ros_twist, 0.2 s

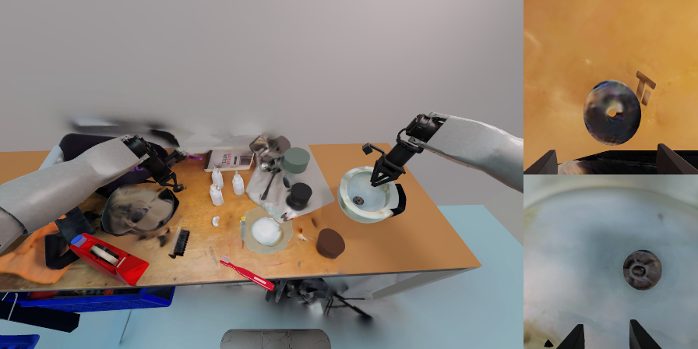R 568 -339 151, -19 35 -92, 82 -45 -34, 24. L 652 442 58, 14 -15 -98, -73 -69 0, 54. Base. Head 0 48. Camera 157 58 656, 66 0 -75, 0 -100 0

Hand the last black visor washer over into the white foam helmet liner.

right_twist: {linear: {x: 0.000, y: 0.000, z: 0.000}, angular: {x: 0.00, y: 0.00, z: 0.00}}
right_gripper: {position: 0.024}
left_twist: {linear: {x: -0.009, y: -0.012, z: -0.042}, angular: {x: -0.02, y: 0.01, z: 0.02}}
left_gripper: {position: 0.056}
cmd_vel: {linear: {x: 0.000, y: 0.000}, angular: {z: 0.00}}
head: {pan: 0.00, tilt: 0.00}
